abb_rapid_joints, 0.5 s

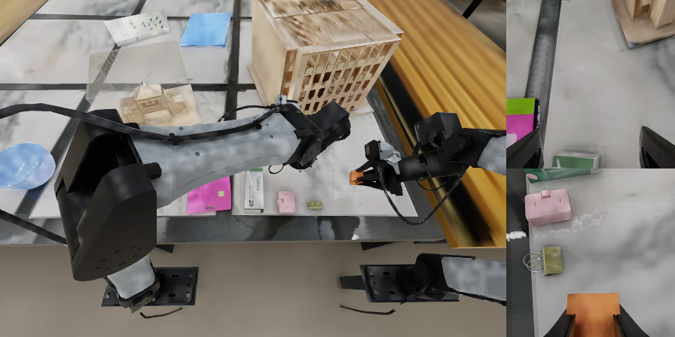R joints -4 80 44 -47 -47 -79, 240 -203 108, 14 73 -67, 98 -19 -1, 21. L joints -56 110 88 -49 -42 -48, 329 19 150, 69 18 -71, 5 -98 -19, 63. Camera 5 75 574, 49 -2 -87, -1 -100 1
T_ROB_R: MoveAbsJ [-3.8,79.9,44.1,-46.6,-47.0,-79.2], vmax, fine, tool0;
T_ROB_R: g_MoveTo 21.1;
T_ROB_L: MoveAbsJ [-56.3,110.3,87.9,-49.0,-42.0,-48.0], vmax, fine, tool0;
T_ROB_L: g_MoveTo 63.3;

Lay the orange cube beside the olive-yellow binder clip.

T_ROB_R: MoveAbsJ [-1.5,88.1,28.2,-31.4,-48.0,-92.1], vmax, fine, tool0;
T_ROB_R: g_MoveTo 16.3;
T_ROB_L: g_MoveTo 64.3;
